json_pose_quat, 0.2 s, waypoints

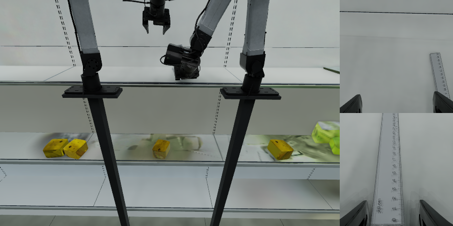R 148 -54 22, 83 12 -54, 16 -99 4, 48. L 221 73 207, 65 14 -75, 12 -99 -8, 68. Camera -614 -1 255, 87 1 -50, 1 -100 0
{"right": {"position": [0.148, -0.054, 0.022], "rotation": [0.022, -0.874, -0.081, -0.479], "gripper": 0.048}, "left": {"position": [0.221, 0.073, 0.207], "rotation": [0.057, -0.934, -0.044, -0.349], "gripper": 0.068}}

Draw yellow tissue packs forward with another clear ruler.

{"right": {"position": [0.146, -0.054, 0.049], "rotation": [0.032, -0.874, -0.075, -0.479], "gripper": 0.059}, "left": {"rotation": [0.057, -0.934, -0.045, -0.350]}}
